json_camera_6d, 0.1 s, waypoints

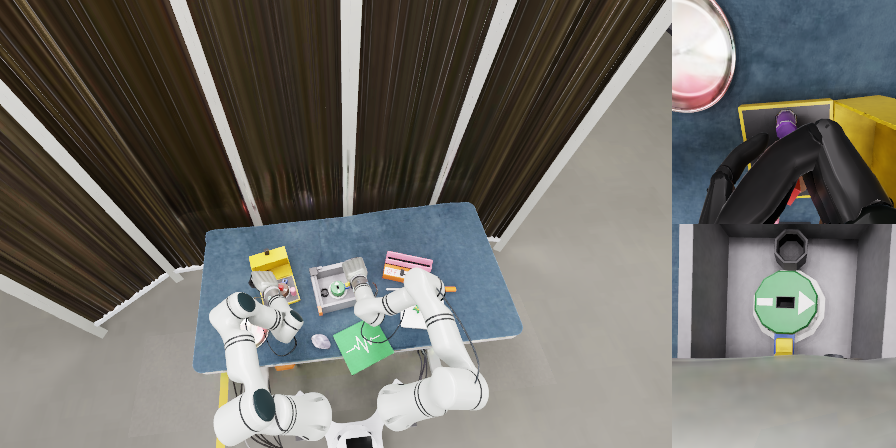R 58 221 1343, -24 65 72, -29 -76 59, 12, tips -16 99 104, -34 112 132, -30 86 77, -42 85 60, -61 80 54. L -270 254 1318, -9 58 81, -25 -80 54, 29, tips 10 93 112, 33 119 141, 31 83 84, 45 84 68, 61 80 58. Camera 1296, -3 -55 -83
{"right": {"position": [0.058, 0.221, 1.343], "rotation": [-0.928, 0.067, -0.367, -0.288, -0.756, 0.588], "gripper": 0.012, "thumb": [-0.016, 0.099, 0.104], "index": [-0.034, 0.112, 0.132], "middle": [-0.030, 0.086, 0.077], "ring": [-0.042, 0.085, 0.060], "little": [-0.061, 0.080, 0.054]}, "left": {"position": [-0.270, 0.254, 1.318], "rotation": [-0.965, 0.150, -0.215, -0.246, -0.803, 0.543], "gripper": 0.029, "thumb": [0.010, 0.093, 0.112], "index": [0.033, 0.119, 0.141], "middle": [0.031, 0.083, 0.084], "ring": [0.045, 0.084, 0.068], "little": [0.061, 0.080, 0.058]}}

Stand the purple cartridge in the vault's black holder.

{"right": {"position": [0.058, 0.223, 1.343], "rotation": [-0.929, 0.065, -0.366, -0.287, -0.752, 0.594], "gripper": 0.000, "thumb": [-0.016, 0.099, 0.104], "index": [-0.034, 0.112, 0.131], "middle": [-0.030, 0.086, 0.077], "ring": [-0.042, 0.086, 0.060], "little": [-0.061, 0.080, 0.054]}, "left": {"position": [-0.269, 0.263, 1.333], "rotation": [-0.965, 0.150, -0.215, -0.246, -0.803, 0.542], "gripper": 0.035, "thumb": [0.009, 0.093, 0.111], "index": [0.033, 0.117, 0.141], "middle": [0.031, 0.083, 0.084], "ring": [0.045, 0.084, 0.068], "little": [0.061, 0.081, 0.057]}}
